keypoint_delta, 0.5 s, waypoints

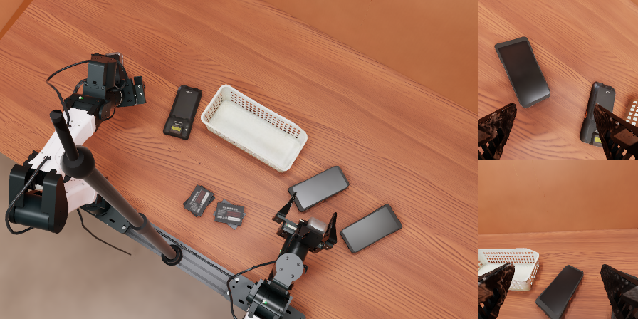R 175 1209 240, 43 9 90, 89 10 -44, 96. L -291 1269 569, 15 81 57, 98 -20 1, 92. Camera 1394, 0 96 28, 100 0 0

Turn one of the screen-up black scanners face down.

R500500500 L478508617457559432479529353
